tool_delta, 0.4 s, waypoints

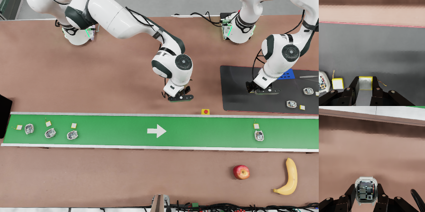R 79 1002 417, -3 100 0, -99 -3 -10, 41. L 513 999 446, 2 100 -1, -100 2 -1, 26. Camera 1055, -1 94 33, 100 2 0

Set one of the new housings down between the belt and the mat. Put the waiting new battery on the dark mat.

R502488528503500510460 L507498531498500499474
